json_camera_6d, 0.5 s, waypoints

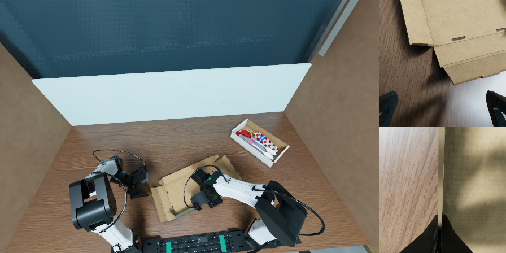R 101 366 792, 2 62 78, -42 -70 57, 2. L -224 309 815, 64 48 60, 15 69 -71, 92. Camera 872, -2 -65 -76
{"right": {"position": [0.101, 0.366, 0.792], "rotation": [-0.907, 0.342, -0.245, -0.421, -0.704, 0.572], "gripper": 0.002}, "left": {"position": [-0.224, 0.309, 0.815], "rotation": [0.750, -0.548, -0.371, 0.152, 0.688, -0.710], "gripper": 0.092}}

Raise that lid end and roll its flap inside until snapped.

{"right": {"position": [0.095, 0.360, 0.791], "rotation": [-0.904, 0.347, -0.250, -0.427, -0.710, 0.560], "gripper": 0.000}, "left": {"position": [-0.197, 0.316, 0.853], "rotation": [0.798, -0.483, -0.361, 0.062, 0.661, -0.748], "gripper": 0.092}}
